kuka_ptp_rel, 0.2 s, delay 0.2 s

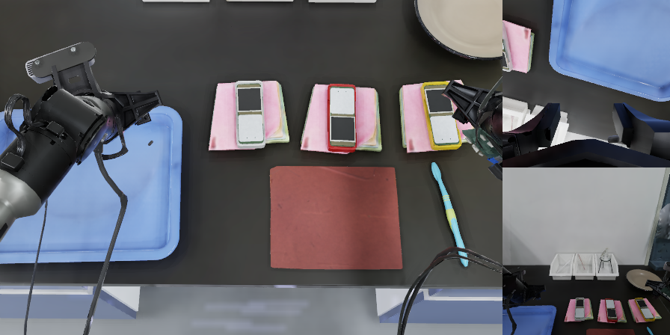R joints 4 81 -66 -14 56 44, 334 -319 198, 43 -18 -89, 55 83 9, 54. L joints -23 88 -67 19 51 -52, 357 202 179, 50 7 -86, -31 94 -10, 61. Camera 5 -2 854, 38 1 -93, 0 -100 -1

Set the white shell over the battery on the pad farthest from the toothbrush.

R: GRIP(53.9)
L: PTP_REL {A1 0.10, A2 -0.06, A3 0.14, A4 -0.03, A5 -0.12, A6 0.06}
L: GRIP(62.4)
